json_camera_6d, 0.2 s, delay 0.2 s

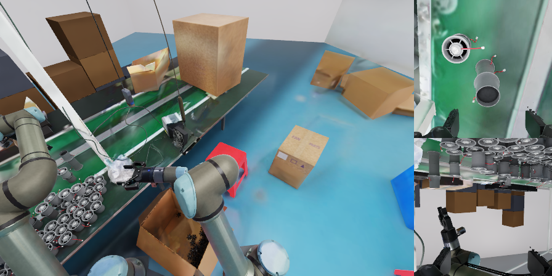R -419 180 803, -100 1 1, 0 72 -70, 87. L -936 45 966, 16 50 85, -86 -35 36, 77. Camera 970, -2 -69 -72
{"right": {"position": [-0.419, 0.180, 0.803], "rotation": [0.019, 0.696, 0.718, -0.001, 0.718, -0.696], "gripper": 0.087}, "left": {"position": [-0.936, 0.045, 0.966], "rotation": [-0.478, 0.794, -0.375, -0.864, -0.350, 0.361], "gripper": 0.077}}

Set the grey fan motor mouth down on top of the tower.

{"done": true}
